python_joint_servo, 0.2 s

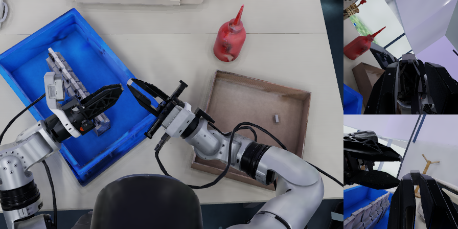R joints -57 -50 79 0 27 -44 -26, 300 18 184, 47 79 39, 70 -60 39, 8. L joints -20 13 24 -18 -90 68 -10, 290 48 184, 52 -83 21, -55 -14 82, 29. Camera -1 0 861, 34 -6 -94, -1 -100 6
right.servo_j([-0.992, -0.872, 1.376, 0.002, 0.465, -0.765, -0.451])
right.gripper.move(0.008)
left.servo_j([-0.341, 0.231, 0.427, -0.309, -1.562, 1.193, -0.178])
left.gripper.move(0.029)

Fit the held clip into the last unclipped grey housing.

right.servo_j([-1.002, -0.873, 1.373, -0.008, 0.477, -0.756, -0.449])
right.gripper.move(0.000)
left.servo_j([-0.363, 0.214, 0.410, -0.292, -1.571, 1.190, -0.159])
left.gripper.move(0.030)
